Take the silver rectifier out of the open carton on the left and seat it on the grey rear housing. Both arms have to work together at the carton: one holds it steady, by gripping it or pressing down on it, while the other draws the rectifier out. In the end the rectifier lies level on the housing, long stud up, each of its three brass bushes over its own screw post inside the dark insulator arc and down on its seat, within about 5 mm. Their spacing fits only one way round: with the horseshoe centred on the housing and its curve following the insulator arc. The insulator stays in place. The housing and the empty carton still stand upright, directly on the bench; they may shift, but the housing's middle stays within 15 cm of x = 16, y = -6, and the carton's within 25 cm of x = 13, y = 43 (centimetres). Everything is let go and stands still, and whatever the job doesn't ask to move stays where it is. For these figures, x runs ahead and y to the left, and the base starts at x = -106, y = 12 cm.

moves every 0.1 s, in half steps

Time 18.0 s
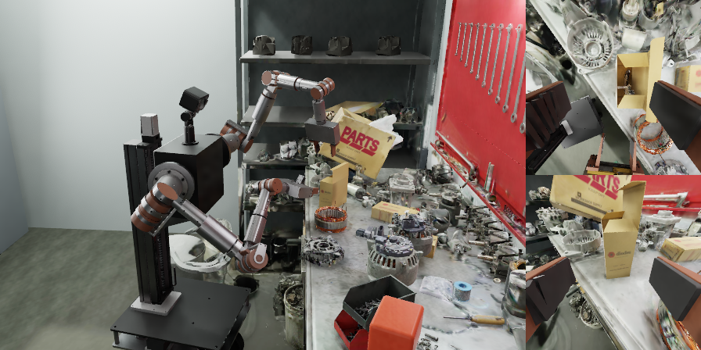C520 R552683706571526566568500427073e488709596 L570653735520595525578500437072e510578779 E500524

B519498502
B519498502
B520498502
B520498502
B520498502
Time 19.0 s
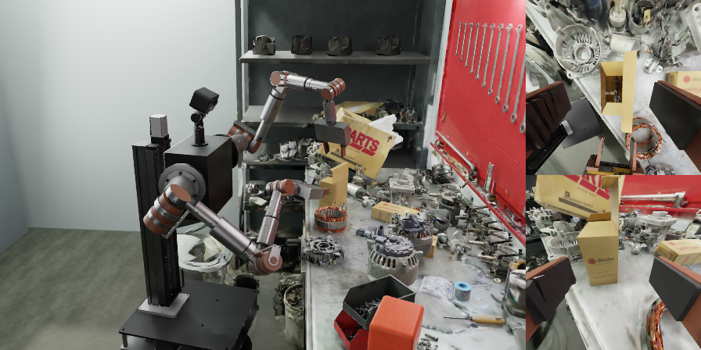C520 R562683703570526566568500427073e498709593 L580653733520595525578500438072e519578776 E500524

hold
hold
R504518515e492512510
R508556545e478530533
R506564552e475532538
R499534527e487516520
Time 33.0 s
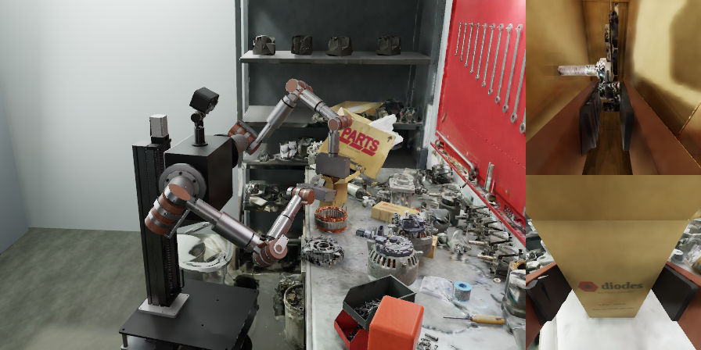C520 R573692721559526576579500439068e502704599 L576691722501600500580499440015e537588783 E500524

L501502498501500502486
L500500500500500500486
hold
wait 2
L501496502
L502492501
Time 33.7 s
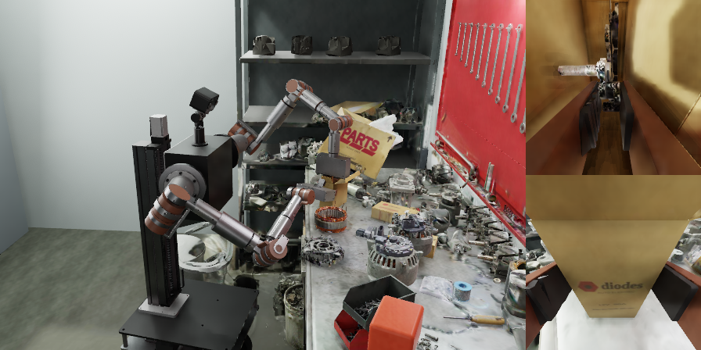C520 R573692721559526576579500439068e502704599 L576691722501600500580499440015e537588782 E500524

L502488501
L503484503
L502478501
L502476501
L501476502
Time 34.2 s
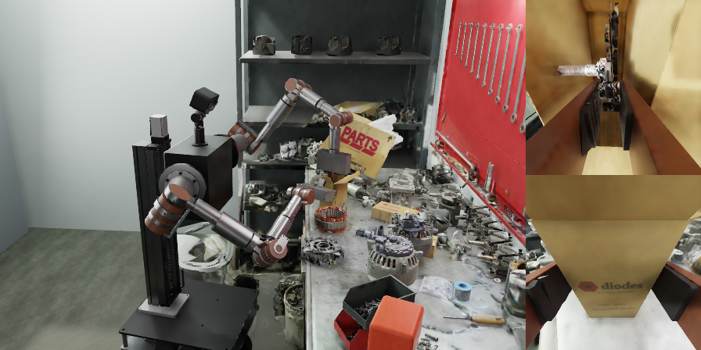C520 R573692721559526576579500439068e502704599 L577686723501600501580500440015e536587783 E500524

L500474500
L502472499
L502474499
L499474498
L500472500
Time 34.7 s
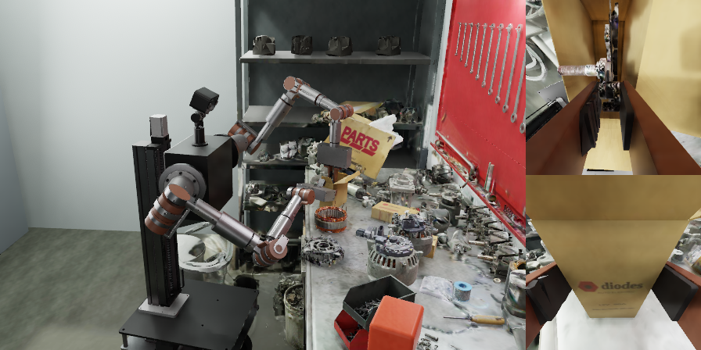C520 R573692721559526576579500439068e502704599 L577679723500600500580500440015e534585784 E500524

L500472500
L499474498
L501474498
L502474499
L500474500
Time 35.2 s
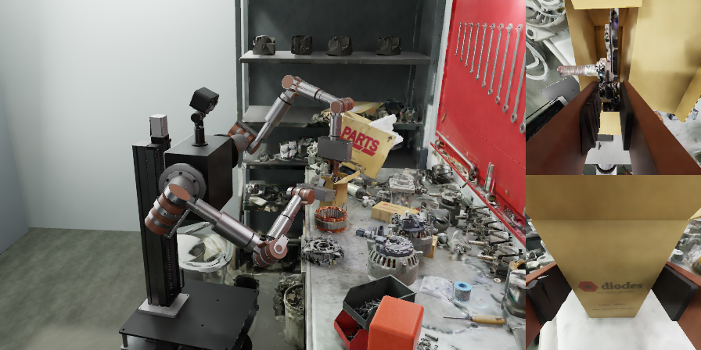C520 R573692721559526576579500439068e502704599 L577672723500600500580500440015e532584784 E500524

L500474500
L500472500
L500472500
L501474498
L501474498
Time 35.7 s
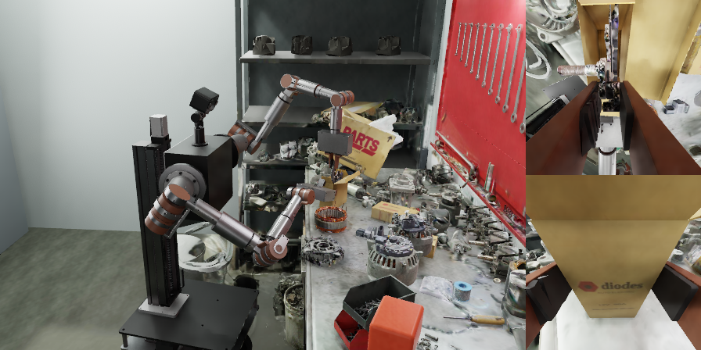C520 R573692721559526576579500439068e502704599 L577665723500600500580500440015e531582784 E500524

L500474500
L500474500
L500472500
L500472500
L502474499
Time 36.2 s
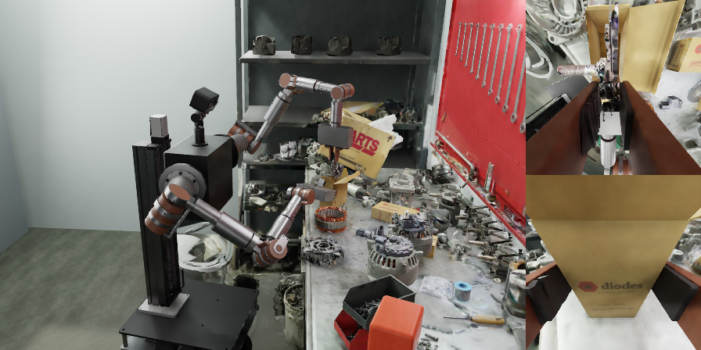C520 R573692721559526576579500439068e502704599 L577657723500600500580500440015e529582784 E500524

L501474498
R499496496500500500514 L499474498
R496492493500500500505 L500476500
R497494495 L500484500
R494492491490502509500 L500484500500486500490
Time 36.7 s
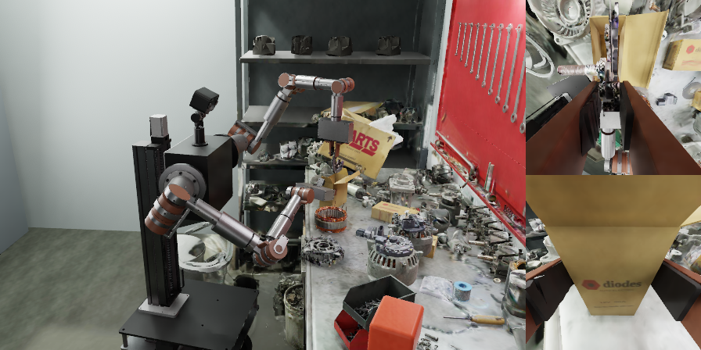C520 R572691719559528576579500438072e503702598 L577651723500600500582500442015e528581783 E500524

R490488484481502515500 L500476500500470500490
R488478485479500516500 L502474499500466500490
R490478484479500516500 L502474499500466500490
R490476486479498514500 L500474500500466500490
R490480486479498516500 L500474500500466500490
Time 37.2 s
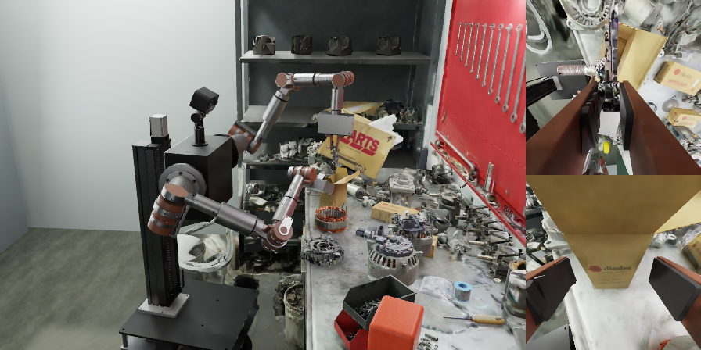C520 R569688714552552567579500438072e509688601 L577644723500600500596500471015e525580779 E500524

R490478484479500516500 L502474499499466498490
R488480485477500516500 L502474499499466498490
R494484493487500507500 L500484500500452500490
R498492501 L500496500500436500490
L500500500500434500490
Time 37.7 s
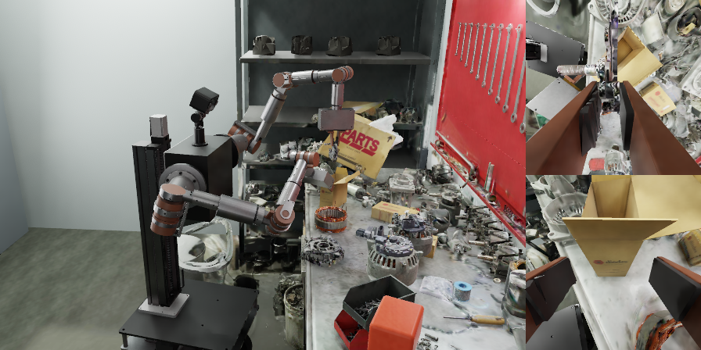C520 R567684712548564561579499439072e512677604 L577640722500600500598500519015e521579775 E500524

L501500502500434500490
L501500502502434499490
L500500500502434499490
L502500499500434500490
L502498501500434500490
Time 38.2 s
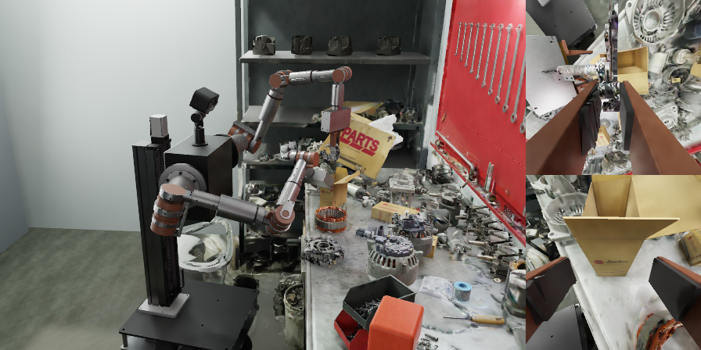C520 R567684712547564561579499439072e512677604 L577640722499600500566500575015e517578770 E500524

L501500502500464500490
hold
hold
hold
hold
R507482488498498499500e504484491
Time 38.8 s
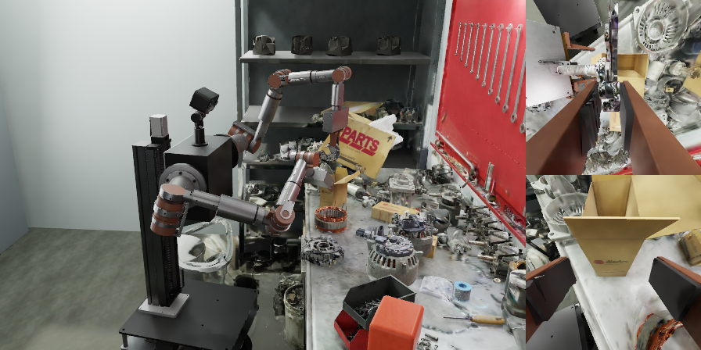C520 R567684712547564560579499439072e513674603 L577640723499600500558500581015e516578769 E500524

R520432451490490492500e514442467
R526370412484482486500e518392443
R517316392485478481500e512358427
R498292389486476477500e497350426
R480314406490478478500e486372438
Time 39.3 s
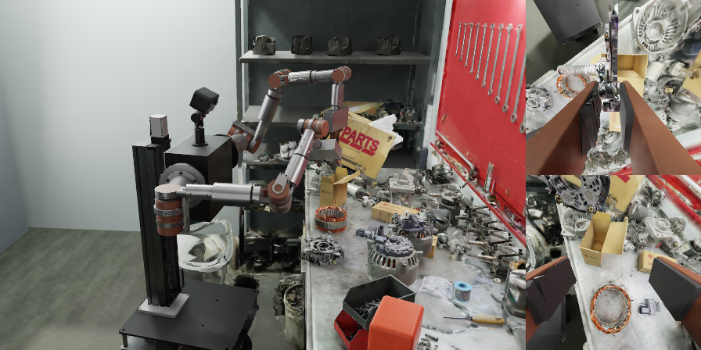C520 R568645689544566561588480458072e515648590 L577640723499600500558500581015e516578769 E500524

R479378442496484485500e485418458
R490450478498494494500e492466486
R501490496
hold
hold
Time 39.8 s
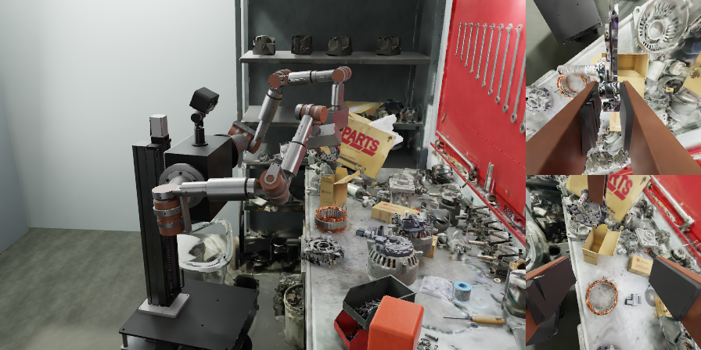C520 R567633683545565562589475462072e513638585 L577640723499600500558500581015e518579769 E500524

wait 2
L500510475491502506490e517508502
L499532418469506523490e565532510
L497542371445506542490e609560521
L504532367433502551490e626582529
L514508397438496547490e612584533
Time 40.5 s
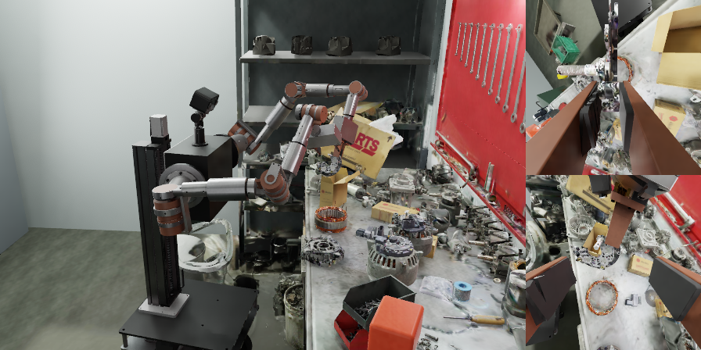C520 R567633683545565562589475462072e513638585 L577646696470586459553550568015e536590773 E500524

L516498442459494534490e573562524
L509502481485496514490e529528509
hold
hold
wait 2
R512518515502502499500e504512507
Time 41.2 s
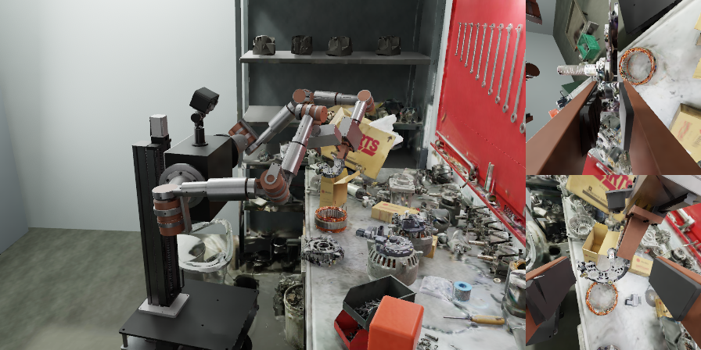C520 R567634684545564562589475461072e513639585 L579646691463577448545564563015e545598776 E500524

R532554543504508501500e509536525
R531564548505508503500e508540529
R511534526e504520515
R502508506
hold
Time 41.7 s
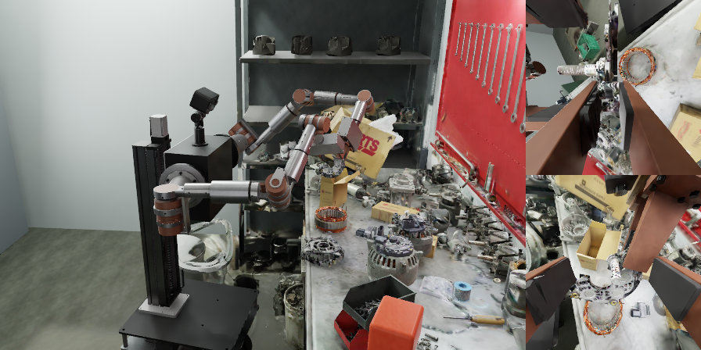C520 R572643691546563562588477458072e515644589 L579646691463577448545564563015e545598776 E500524

hold
hold
R500498500501498498479
R502496499501498498479
R501498498502500499460
R500498500502500499460
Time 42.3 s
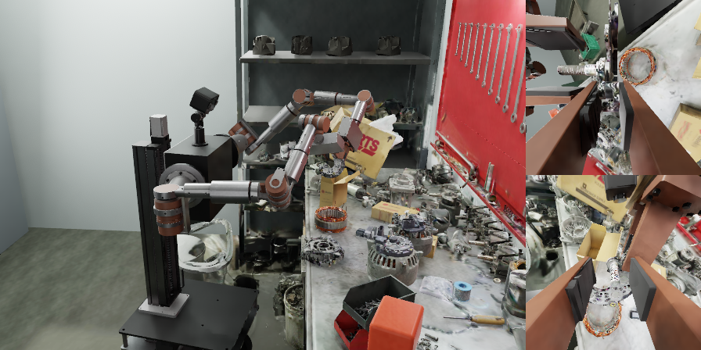C520 R572642691547562563588477458026e515645589 L579646691463577448545564563015e545598776 E500524

R500500500500500500468
R500500500500500500482
R500500500500500500493
R500500500500500500493
R500500500500498500493
hold
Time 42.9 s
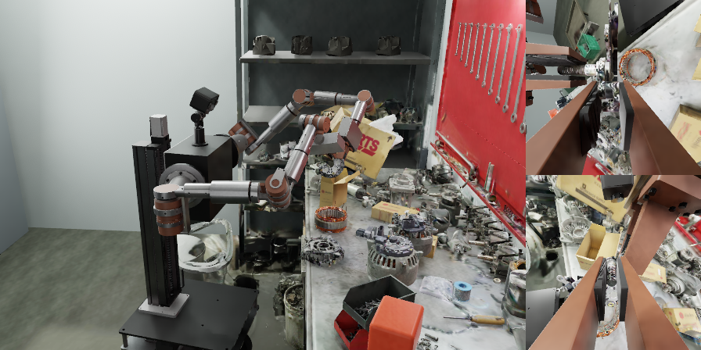C520 R572642691547562563588477458008e515645589 L578646691462577449544564563015e545598776 E500524

hold
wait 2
L501502502500502500514
L502502501500502500507
L505494505
L507488511
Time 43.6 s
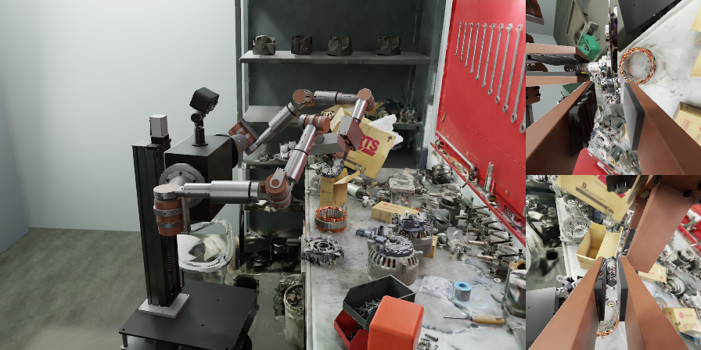C520 R572642691546562563588477458008e515645589 L579644692463577448546564562023e545598776 E500524

L507486513
L507486511
L509486510
L509488510
L509488510
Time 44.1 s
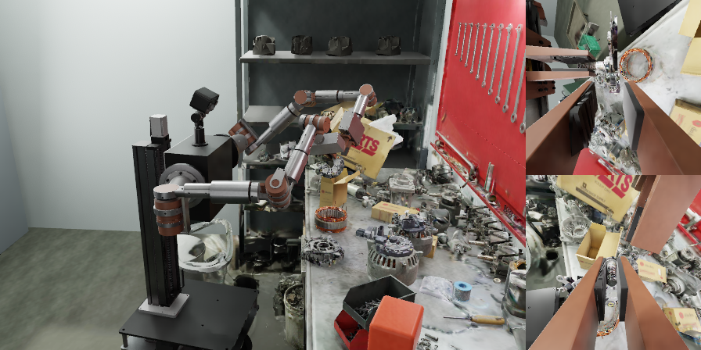C520 R572642691546562563588477458008e515645589 L581640695462577448546564562023e546599776 E500524

L509486512
L506494507
hold
hold
hold
R499506496498500499493e499500498
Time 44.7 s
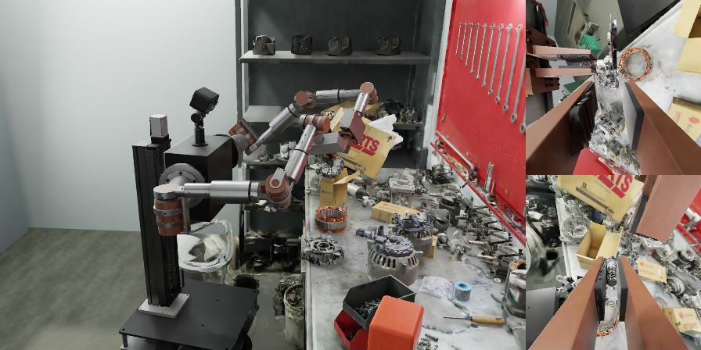C520 R572642691547563563588476458008e514645589 L582639696463577448546564562023e547600775 E500524

R501522481489496499493e500500494
R502542462477490498493e499500488
R502560444468488498493e497498482
R500572428460482498493e498498476
R495578410455476502493e497500472
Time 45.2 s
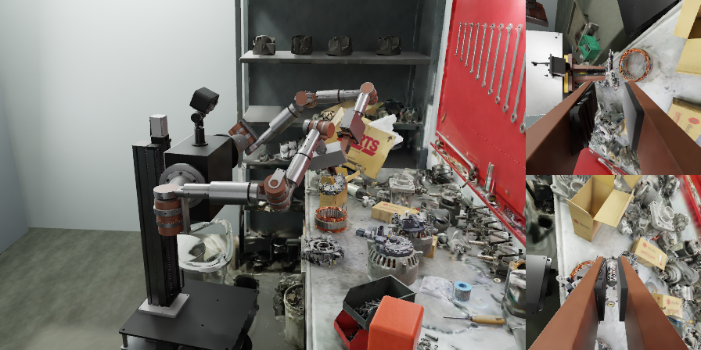C520 R571658676540578548592466480008e514645584 L582639696462577448546564562023e547600775 E500524

R488580400453474504493e496500468
R484578391454470506493e495500464
R476574386455468510493e493500465
R470566388458468513493e493498467
R467556391463468516493e492498469
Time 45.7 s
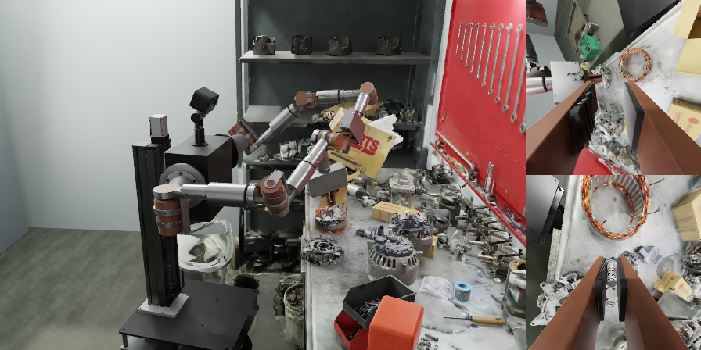C520 R565678646521596520594475524008e512645575 L582639696462577448546564562023e547600775 E500524

R467546397468468519493e492498471
R468534411474472519493e494498477
R470526427479478516493e495500481
R478516448487484512493e496500485
R486508471491490506493e498500492
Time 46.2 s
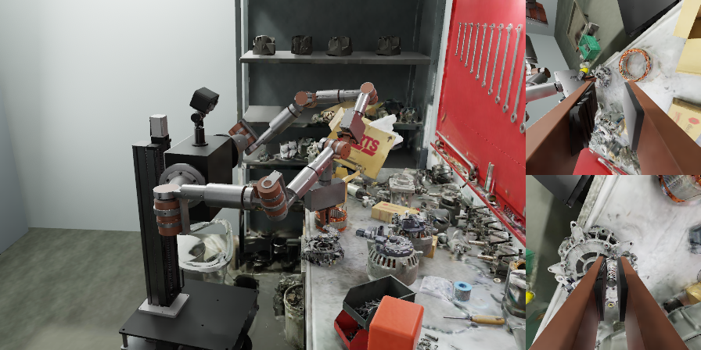C520 R557686627504600502588495547008e511645570 L582639696462577448546564562023e547600775 E500524

R495504489e499500496
hold
hold
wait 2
R499504498
R499508496501500502493
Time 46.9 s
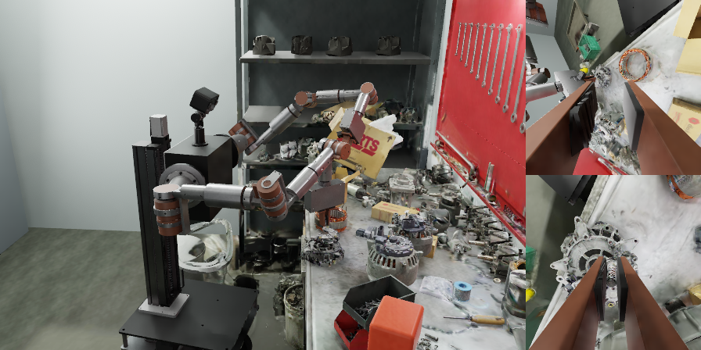C520 R557686625504600501587496548008e511645569 L582639696462577448546564562023e547600775 E500524

R499510496
R497510497
R499508496
R499508496
R499506496502502499493
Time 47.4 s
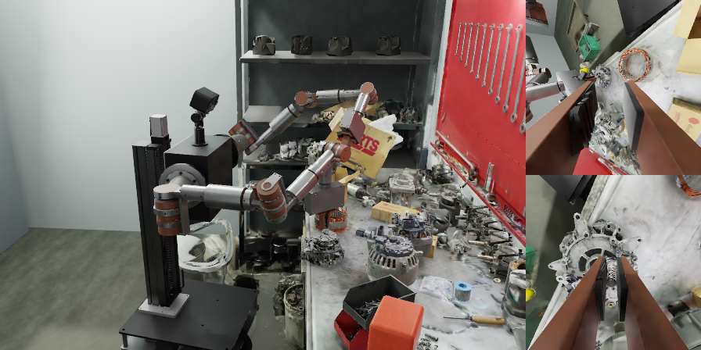C520 R556688624503600502587496548008e510646568 L582639696462577448546564562023e547600775 E500524

R499506498
R499506498
R499506498
R499504498
R499504498
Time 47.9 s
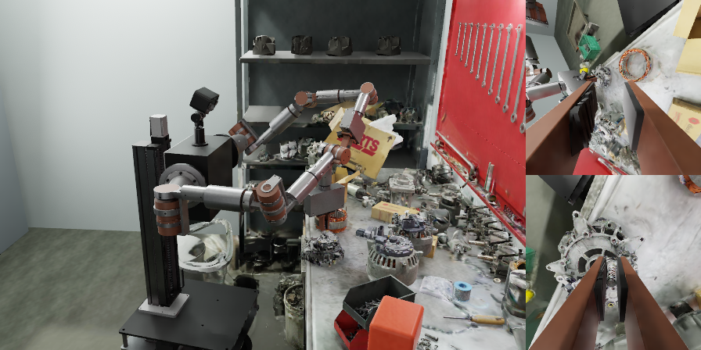C520 R556689624504600502588496548008e510647567 L582639696462577448546564562023e547600775 E500524

R500506500
R500506500
R499504498
R499504498
R498506501
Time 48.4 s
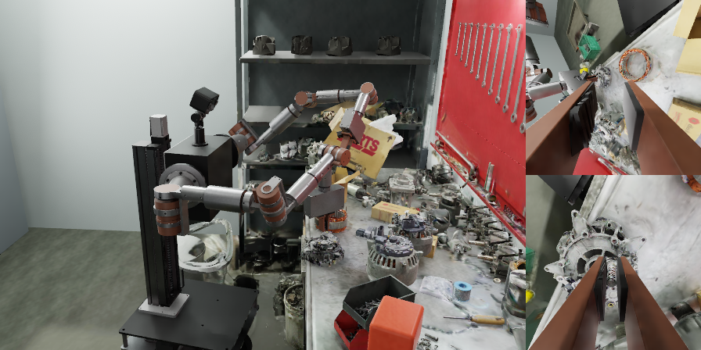C520 R556690624504600502588496548008e510648566 L582639696462577448546564562023e547600775 E500524

R500506500
R500504500
R500504500
hold
hold
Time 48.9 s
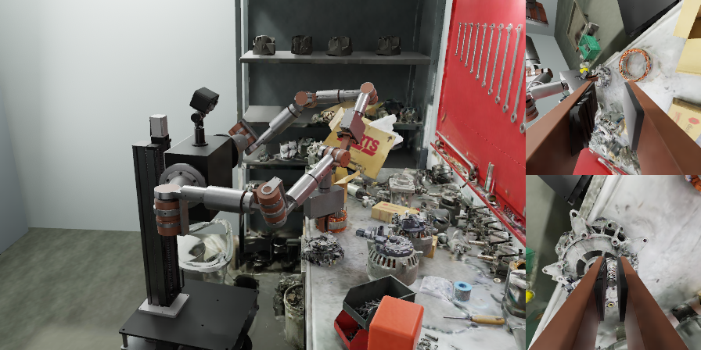C520 R556691624503600503588496548008e510649566 L582639696462577448546564562023e547600775 E500524

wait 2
R500502500
R498504501501498502493
R500506500
R500506500
R498504499
R499504498
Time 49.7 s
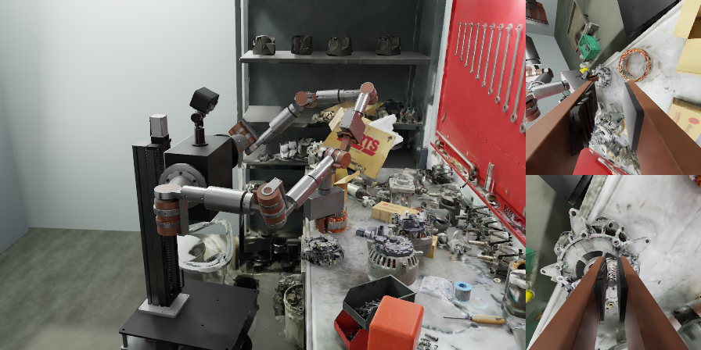C520 R556692624503600503587496548008e510649566 L582639696462577448546564562023e547600775 E500524

hold
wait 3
R500500500500500500514
R500500500500500500514
R500500500500500500505
hold
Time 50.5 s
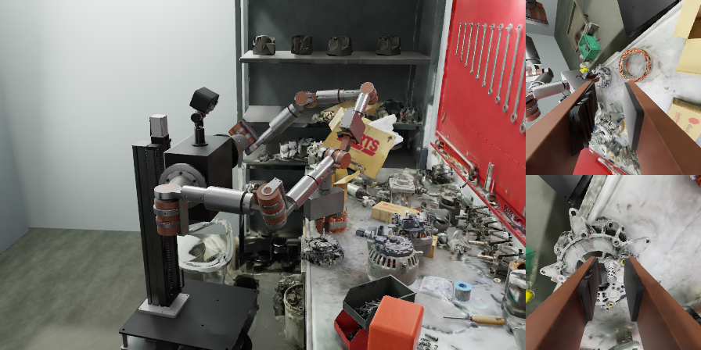C520 R556693624503600503587496548022e510649566 L582639696462577448546564562023e547600775 E500524

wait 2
R500490500500500500508
R500480500500500500508
R500478500500500500511
R501476502500500500510
R501476502500500500511
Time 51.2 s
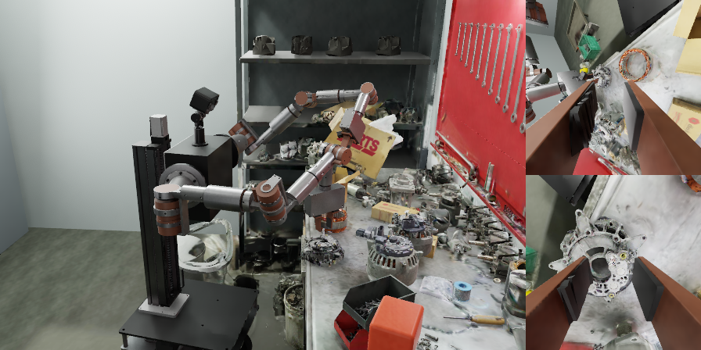C520 R556688623502600502588497548042e510647567 L582639696462577448546564562023e547600775 E500524

R500476500500500500509
R500478500500498500511
R501478502499498498509
R501476502500500500511
R500476500502500499509
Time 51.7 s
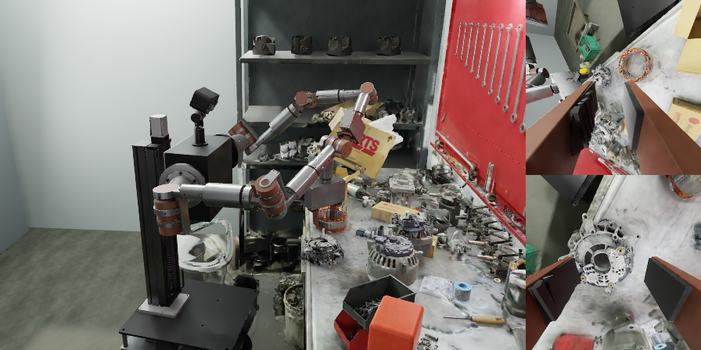C520 R556682623502600503587497548064e510643568 L582639696462577448546564562023e547600775 E500524

R500486500
hold
hold
hold
hold
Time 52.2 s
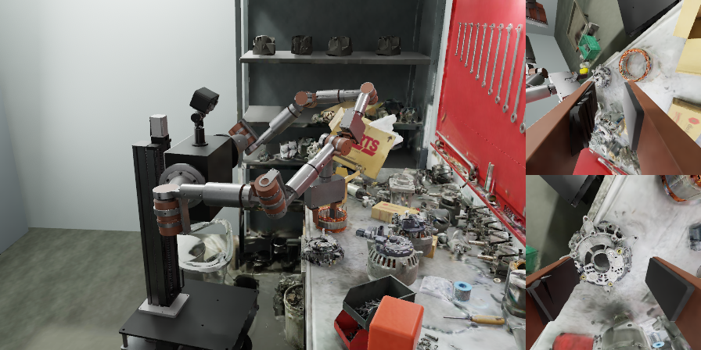C520 R556681624503600503587496549065e510642568 L582639696462577448546564562023e547600775 E500524

hold
hold
hold
hold
hold
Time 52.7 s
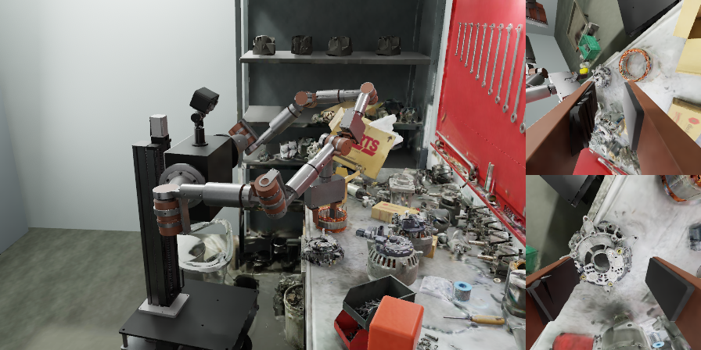C520 R556681624503600503587496549065e510642568 L582639696462577448545564562023e547600775 E500524

hold
hold
hold
hold
hold
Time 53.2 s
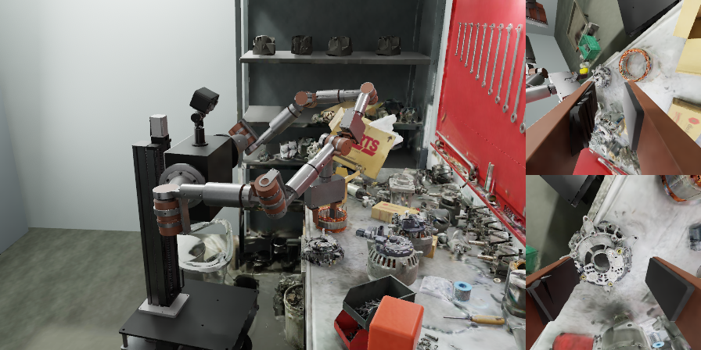C520 R556681624503600503587496549065e510642568 L582639696462577448545564562023e547600775 E500524

done
